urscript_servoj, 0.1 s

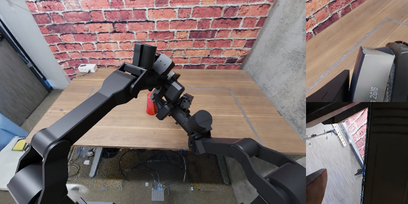R joints 24 102 43 80 -20 38, 401 -3 276, 66 67 33, 73 -48 -48, 71. L joints -31 100 100 -25 10 18, 437 -43 332, 67 -61 -42, -72 -66 -20, 34. Camera 17 12 637, 69 3 -73, 3 -100 -1
servoj([0.4274, 1.7741, 0.7497, 1.3884, -0.3450, 0.6549]) # right
rq_move(45) # right
servoj([-0.5365, 1.7432, 1.7392, -0.4353, 0.1779, 0.3107]) # left
rq_move(155) # left

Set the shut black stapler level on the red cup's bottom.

servoj([0.4277, 1.7735, 0.7488, 1.3782, -0.3394, 0.6583]) # right
rq_move(55) # right
servoj([-0.5334, 1.7368, 1.7347, -0.4285, 0.2082, 0.3202]) # left
rq_move(255) # left
